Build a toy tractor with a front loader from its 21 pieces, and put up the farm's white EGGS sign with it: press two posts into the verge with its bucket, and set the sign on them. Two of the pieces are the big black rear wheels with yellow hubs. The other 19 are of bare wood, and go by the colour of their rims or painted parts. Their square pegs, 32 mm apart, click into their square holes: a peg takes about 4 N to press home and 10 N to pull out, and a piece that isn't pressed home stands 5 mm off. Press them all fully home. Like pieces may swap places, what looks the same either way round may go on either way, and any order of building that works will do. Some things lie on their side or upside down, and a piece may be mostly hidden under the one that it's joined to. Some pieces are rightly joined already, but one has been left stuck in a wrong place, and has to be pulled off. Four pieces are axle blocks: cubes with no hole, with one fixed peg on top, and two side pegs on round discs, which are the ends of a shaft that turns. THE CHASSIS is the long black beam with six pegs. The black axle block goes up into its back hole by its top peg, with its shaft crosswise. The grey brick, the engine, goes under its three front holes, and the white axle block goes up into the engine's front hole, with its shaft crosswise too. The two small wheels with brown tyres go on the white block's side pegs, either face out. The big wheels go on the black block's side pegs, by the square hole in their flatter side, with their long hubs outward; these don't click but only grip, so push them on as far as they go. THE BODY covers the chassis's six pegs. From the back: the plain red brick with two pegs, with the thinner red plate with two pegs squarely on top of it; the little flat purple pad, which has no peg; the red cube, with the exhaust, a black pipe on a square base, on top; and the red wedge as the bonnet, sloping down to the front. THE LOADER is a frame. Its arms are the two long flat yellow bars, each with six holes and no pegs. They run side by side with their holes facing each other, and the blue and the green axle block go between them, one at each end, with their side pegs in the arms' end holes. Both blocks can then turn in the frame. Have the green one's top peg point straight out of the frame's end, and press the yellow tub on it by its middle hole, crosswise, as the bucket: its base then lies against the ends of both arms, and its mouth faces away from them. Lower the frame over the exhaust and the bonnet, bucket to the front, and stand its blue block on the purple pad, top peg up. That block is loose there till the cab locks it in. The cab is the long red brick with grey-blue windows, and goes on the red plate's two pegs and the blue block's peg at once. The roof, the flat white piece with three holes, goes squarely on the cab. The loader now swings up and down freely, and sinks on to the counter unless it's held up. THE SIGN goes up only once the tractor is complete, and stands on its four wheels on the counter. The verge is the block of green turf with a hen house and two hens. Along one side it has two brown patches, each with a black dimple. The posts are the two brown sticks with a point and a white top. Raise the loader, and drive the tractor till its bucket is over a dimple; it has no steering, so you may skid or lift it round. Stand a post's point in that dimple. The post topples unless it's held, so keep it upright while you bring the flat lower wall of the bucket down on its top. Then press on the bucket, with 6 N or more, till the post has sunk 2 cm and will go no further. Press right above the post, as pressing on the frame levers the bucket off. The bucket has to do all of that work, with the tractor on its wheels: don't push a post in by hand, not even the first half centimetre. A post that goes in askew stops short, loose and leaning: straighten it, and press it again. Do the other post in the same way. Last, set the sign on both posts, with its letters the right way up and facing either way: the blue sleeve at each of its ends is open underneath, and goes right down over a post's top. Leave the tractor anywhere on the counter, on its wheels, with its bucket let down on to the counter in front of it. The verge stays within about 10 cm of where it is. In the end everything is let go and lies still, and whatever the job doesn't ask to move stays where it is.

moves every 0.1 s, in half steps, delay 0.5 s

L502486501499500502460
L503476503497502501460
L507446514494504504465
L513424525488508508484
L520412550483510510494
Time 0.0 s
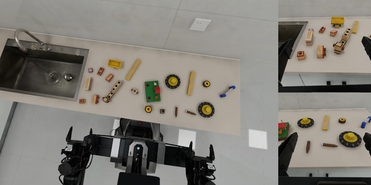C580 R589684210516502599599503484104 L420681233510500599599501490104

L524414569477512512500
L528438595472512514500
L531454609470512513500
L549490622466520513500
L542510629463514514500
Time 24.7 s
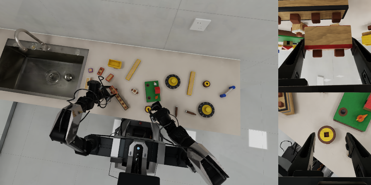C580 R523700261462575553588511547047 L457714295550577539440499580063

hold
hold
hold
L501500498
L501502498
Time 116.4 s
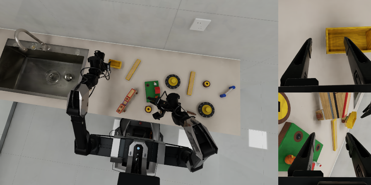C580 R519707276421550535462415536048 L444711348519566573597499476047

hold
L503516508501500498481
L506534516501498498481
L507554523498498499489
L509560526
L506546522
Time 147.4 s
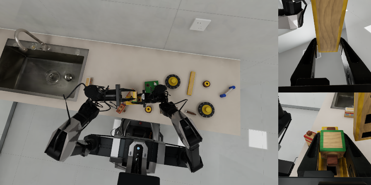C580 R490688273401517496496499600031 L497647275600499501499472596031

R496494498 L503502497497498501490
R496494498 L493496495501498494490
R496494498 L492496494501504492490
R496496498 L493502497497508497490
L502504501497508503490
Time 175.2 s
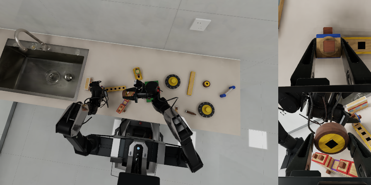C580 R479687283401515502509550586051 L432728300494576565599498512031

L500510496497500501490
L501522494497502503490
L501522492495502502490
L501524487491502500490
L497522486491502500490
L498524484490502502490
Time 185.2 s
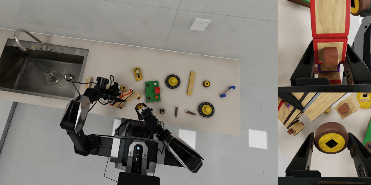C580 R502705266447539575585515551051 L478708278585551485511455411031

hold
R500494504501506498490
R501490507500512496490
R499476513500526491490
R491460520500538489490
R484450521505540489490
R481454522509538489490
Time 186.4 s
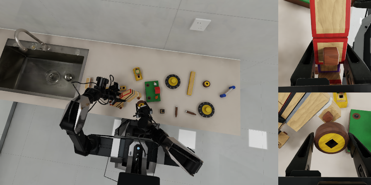C580 R504699271481543588598503520051 L478708278585551486511456411031

R496494500
R496494500
R496494500
R496496498
hold
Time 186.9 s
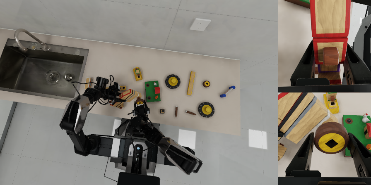C580 R503699273488542590599500513051 L478708278585551486511456411031

hold
hold
hold
R498500504
R495502507497500501490
R496504509
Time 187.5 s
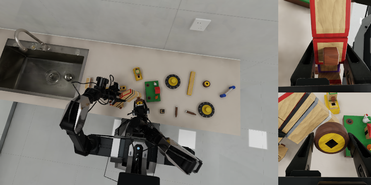C580 R503698273488542590599500513051 L478708278585551486511456411031

R498506510
R501506507
R502504505
hold
hold
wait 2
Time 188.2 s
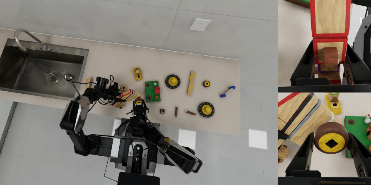C580 R501698274488542590599501513051 L478708278585551486511456411031

R504502502
R504502500
R504502500
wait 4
R500502500
R501504503
R500504504
R500506504
R499506506
R499506508
R499506508
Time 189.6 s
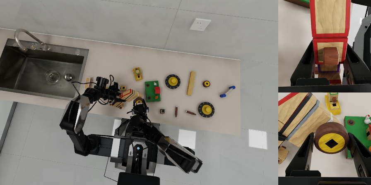C580 R502698275488542590599501513051 L478708278585551486511456411031

R502506505
R500504504
hold
hold
hold
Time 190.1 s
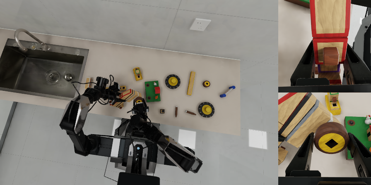C580 R502699276487542590599501513051 L478708278585551486511456411031

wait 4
R501506507 L503496497499502497490
R503510514499502497490 L507492494498502495490
R505510513 L508490492499504493490
R507512509 L512488488500506491490
R510514507 L513486484500506491490
R510516507497502497490 L513484484499506493490
R508514506 L514482482497508492490
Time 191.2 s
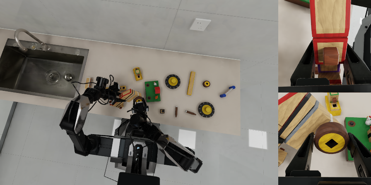C580 R501699277488542590599501513051 L478707278585550486512456411031

R510516507 L515482480498508490490
R511518505497504497490 L515484480498508490490
R511516505 L516484483498508490490
R505512502 L509490489500504496490
R503510499496500498490 L502498495500502500490
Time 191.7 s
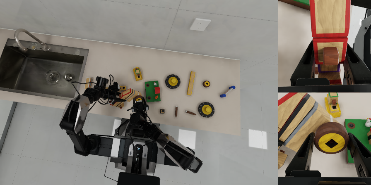C580 R501699278488542590599501513051 L478707278586549486511456411031

R501506494 L501500498499500502490
R500502491 L497504501500498504490
R499500493
R500500496
hold
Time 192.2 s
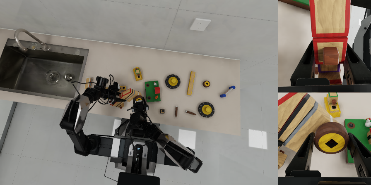C580 R502699278488542590599501512051 L478707278586549486510456411031

R499498497
R499498497
R499498497
hold
R501498498502500501517
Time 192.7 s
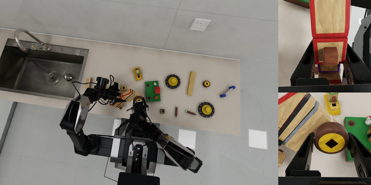C580 R502700278489543589599500512051 L478708278585550486511456411031

R501498498502500501517
R500498500502498501515
hold
hold
hold
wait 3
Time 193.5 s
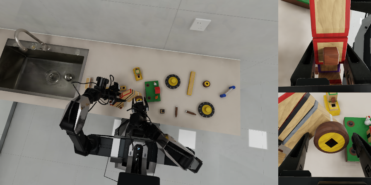C580 R502700278489543590599500512067 L478707278585550486511456411031

hold
hold
R500488491
R501478483
R509460474496508509500
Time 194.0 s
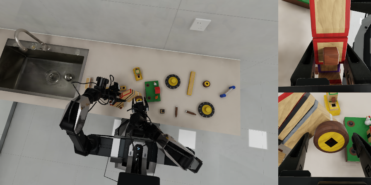C580 R502700277489543590599500513067 L478707278585550486511456411031

R514448467492514518500
R546454481487526534500
R571462498484538547500
R601482514482544547500
R616494520482544547500
R621504522483544545500
R622506525483546543500
R623510528486546542500
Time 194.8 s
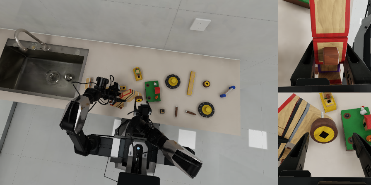C580 R509693272493550586597523494067 L478707278585550486511456411031

R623512528486546542500
R623516528488548543500
R623516528489548541500
R625518528489550541500
R622520529489550541500
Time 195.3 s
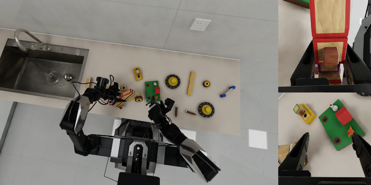C580 R536694278502562579571555455067 L478707278585550486511456411031

R622520531490550539500
R620520535491550540500
R619524537491552540500
R619526537491554540500
R617528536491554540500
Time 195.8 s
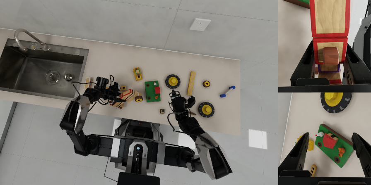C580 R564699284506572570522567429067 L478707278585550486511456411031

R617528536494552539500
R617530538494554539500
R615534537493556541500
R610536537493556541500
R609540535493558541500
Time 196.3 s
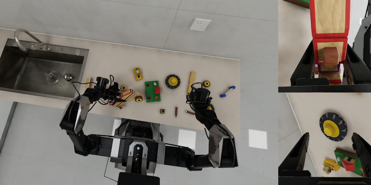C580 R591705291507579561466559427067 L478707278585550486511456411031

R604542537495558541500
R600544537496560544500
R578546532496554540500
R560544526496548533500
R532534516497532523500
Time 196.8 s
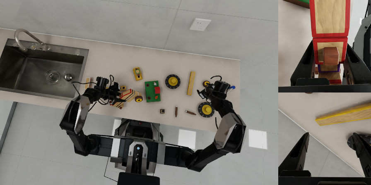C580 R617712300504584554418534454067 L478707278585550486511456411031

R515524511498518514500
R505512504499510506500
R503502503
hold
R502498501
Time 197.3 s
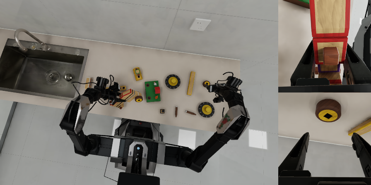C580 R634721306500586551400503494067 L478707278585550486511456411031

R504498502
hold
hold
hold
R500518504500500500509
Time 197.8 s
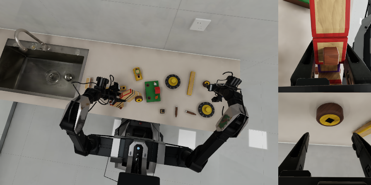C580 R634722307499586550400500498067 L478707278585550486511456411031

R501534507500498500509
R502556512499498502505
R499568513
R498558510
R497542507
R498520504
R499508502
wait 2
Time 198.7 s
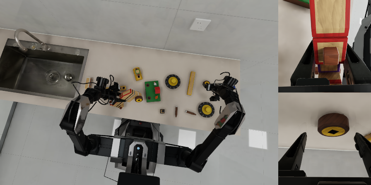C580 R635733309499586550400500498075 L478707278585550486511456411031

R499498502500500500460
R499500502500500500460
R499500502500500500460
R499498502500500500460
R499498502500500500460
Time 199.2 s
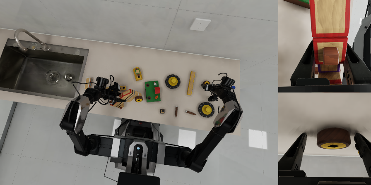C580 R635735309499587550400500498075 L478707278585550486511456411031

R499498502501500498460
hold
hold
hold
hold
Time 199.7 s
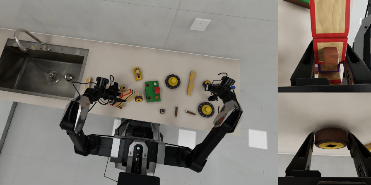C580 R635735310499586551400500498051 L478707278585550486511456411031

R501488498 L506496501504504500490
R501474498 L512494498510508502490
R495446498499494506490 L526488496522516505490
R488422497500488509490 L539484491532522507490
R461406490502478516490 L553474488542530508490
R432406477500468524490 L558468488550536506490
R410414465499466528490 L559468489551538507490
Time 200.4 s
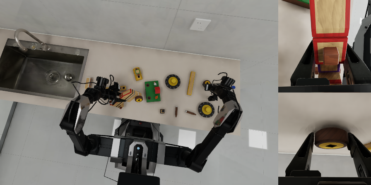C580 R634735309499587549400500498051 L478707278585551486511458410031

R400420463499468528490 L559468489553538508490
R391426459497468527490 L559468489554540506490
R388428458497470527490 L559466489552540505490
R387432455497472527490 L558468488552540505490
R386434452495472526490 L559468489552540505490
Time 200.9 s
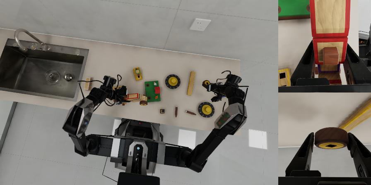C580 R621717304473585544404482478051 L489703277576563486488493401031

R383440449492472527490 L559468489550540505490
R380444450492472527490 L561470490549538504490
R379448447492474527490 L552476490540530504490
R380450445492474527490 L546480490531526503490
R379452443491474526490 L534484493522518501490
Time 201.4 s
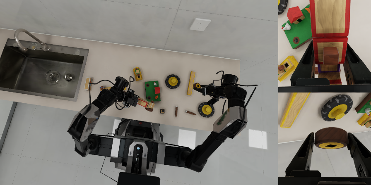C580 R594701294443576531420459456051 L502697275568573493455533417031

R379454443490476528490 L526488496515512500490
R378460440487476529490 L512494498509506500490
R380464439487476529490 L507496499
R397478446489480526490
R412488451490482522490 L503496499
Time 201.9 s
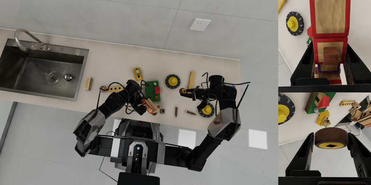C580 R565688283421561512444439444051 L513692274565576500436553444031

R442498464493488516490 L503496499
R465504476495492511490 L502498501
R486504487498496505490 L502496501
R496502494
hold
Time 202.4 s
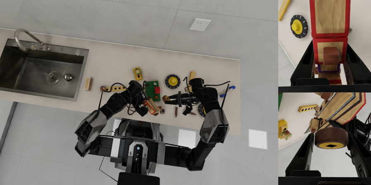C580 R538681270409540492471423443051 L514691273564577500435555447031

hold
hold
hold
hold
hold
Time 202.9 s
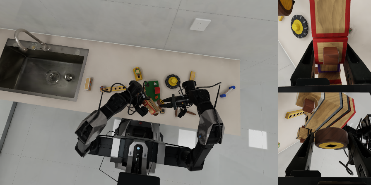C580 R534682267407535487477420445051 L514691273564576501435555448031

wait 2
R504506500
R510514498
R523530497503498499490
R537544496504496500490
R527548492500496500490
R514548489496498500490
R501532487
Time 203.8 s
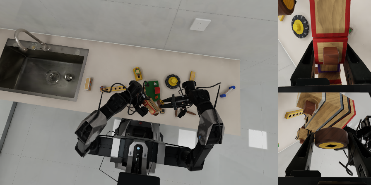C580 R534682266407535487478421443051 L515691273565576501435556448031

R494518489
R496508494
R497502497
hold
hold
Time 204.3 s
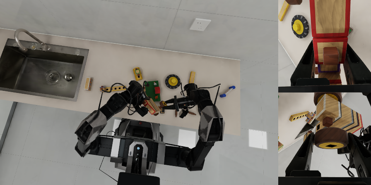C580 R539691264407535486480423439051 L514691273565576501435556448031

hold
R496502498
R496504498
R495506496
R496506494
R494504493
R493504495
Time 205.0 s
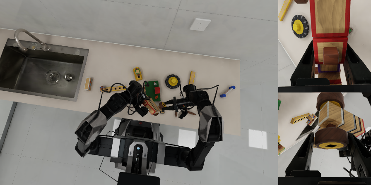C580 R538692264407535486480423440051 L514691273565576501435556448031

R495504496
R499502497
hold
hold
R494506493 L504496502
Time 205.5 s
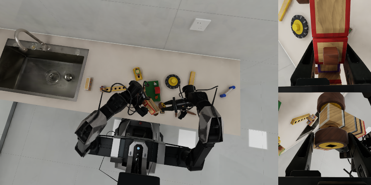C580 R537693263407535486480423440051 L514691273564576501435555448031

R491512490497498497490 L505492504502500496490
R490512489497496497490 L506488507
R491510490497496497490 L509484508505498493490
R491510490495496496490 L510480511506498492490
R491512490495496496490 L510476511507498490490
R491510490495496498490 L510474511507498490490
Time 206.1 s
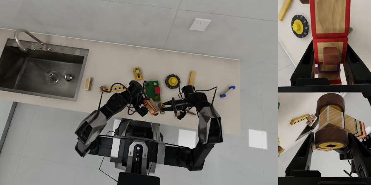C580 R537693262407535487480423439051 L514691273564577501435555448031

R491512490495496498490 L510474511504498491490
R493512491495496496490 L510474511504498491490
R493512491495496496490 L512476512504498491490
R496508494496498498490 L510486507503500493490
R499504497498500499490 L506496501502500496490
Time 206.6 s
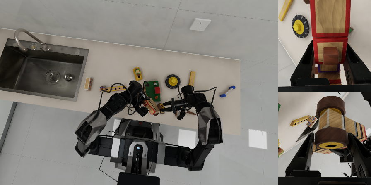C580 R536694262408536486480423439051 L515690273565576501435556449031

R503498503500500500490 L504500500501500498490
R506492507501502503490 L501504498499500502490
R507494505
R504496506
R502496505 L501504503
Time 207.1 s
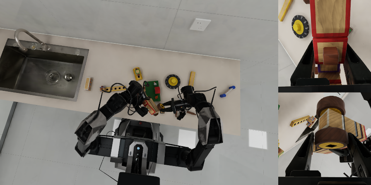C580 R536694262408536485480423440051 L514691273565576501435556449031

R502496505 L501504503
R504496506
R504496506
R503496503
R501498503
